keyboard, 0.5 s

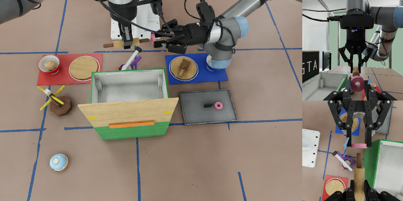R -59 502 436, -1 100 0, 22 0 -98, 24. L 39 512 459, -98 -1 -22, -22 0 98, 35. Camera 810, 4 91 41, 100 -4 0

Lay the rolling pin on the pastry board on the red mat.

R> x24 L> a16 s4 x35
